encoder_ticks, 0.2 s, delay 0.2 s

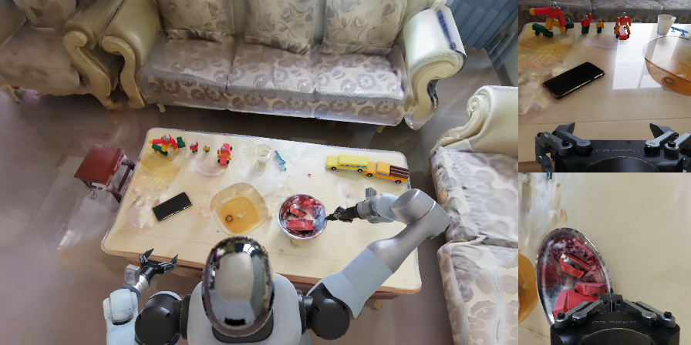R joints -116 -42 22 85 146 -31 -38, 428 -358 73, 17 58 -80, -22 -76 -61, 2. L joints 112 -78 -71 -136 -18 34 40, 287 322 120, 76 -23 -60, -26 -96 4, 103. Camera -102 -27 1331, 53 -3 -85, -3 -100 1
731,1568,2294,3011,3710,1694,1612,2,3327,1157,1238,504,1844,2434,2506,103

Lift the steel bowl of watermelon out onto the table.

702,1552,2289,2994,3719,1708,1590,0,3327,1157,1238,504,1844,2434,2506,103
